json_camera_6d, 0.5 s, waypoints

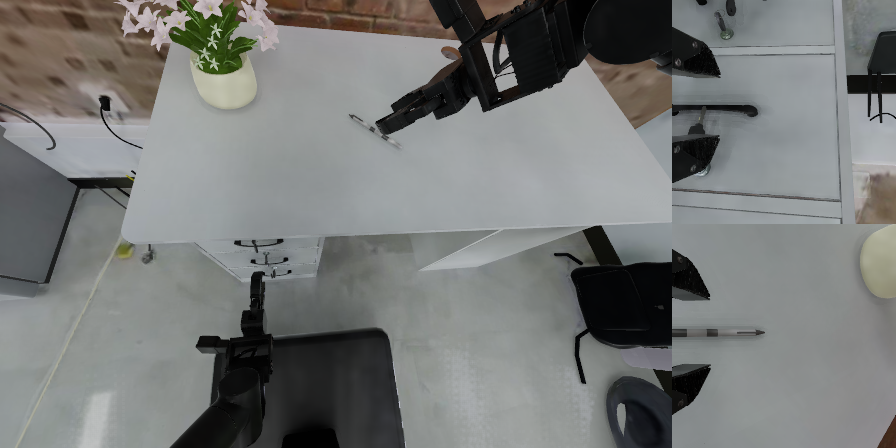R 106 -217 501, -56 -1 83, 58 -72 38, 30. L -231 166 739, -13 -71 70, 8 -71 -70, 20. Camera 413, 12 -39 -91
{"right": {"position": [0.106, -0.217, 0.501], "rotation": [-0.588, -0.696, -0.412, 0.580, -0.718, 0.385], "gripper": 0.030}, "left": {"position": [-0.231, 0.166, 0.739], "rotation": [-0.989, 0.032, -0.146, 0.081, -0.706, -0.703], "gripper": 0.020}}

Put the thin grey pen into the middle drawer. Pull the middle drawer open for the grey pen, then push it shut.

{"right": {"position": [0.092, -0.214, 0.530], "rotation": [-0.588, -0.696, -0.412, 0.580, -0.718, 0.385], "gripper": 0.031}, "left": {"position": [-0.234, 0.156, 0.747], "rotation": [-0.989, 0.030, -0.148, 0.084, -0.706, -0.703], "gripper": 0.020}}
